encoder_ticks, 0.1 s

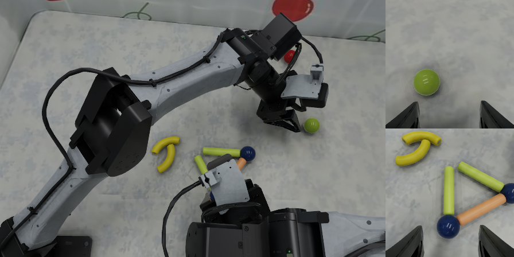R joints 89 75 45 -42 37 53, 106 -49 105, 61 25 -75, 46 -88 9, 49. L joints -52 146 131 -46 41 47, 275 -220 81, -30 -69 -66, -93 35 5, 51. Camera -20 -1 678, 41 1 -91, 1 -100 -1
3063,2903,2565,1576,2473,2655,49,1457,3708,3533,1523,2517,2579,51

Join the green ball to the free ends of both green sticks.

3060,2896,2554,1594,2436,2625,49,1451,3768,3598,1574,2479,2532,52
